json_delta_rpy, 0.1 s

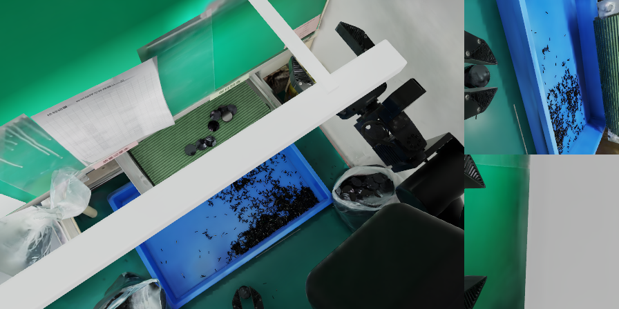R 438 -223 609, 99 6 14, 5 -100 5, 103. L 124 110 47, 79 -30 -53, -36 -93 0, 30. Camera 172 120 1214, 25 -17 -95, -56 -83 0

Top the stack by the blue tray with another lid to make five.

{"left": {"position": {"x": -0.2, "y": -0.2, "z": -1.8}, "grip": 0.24}}
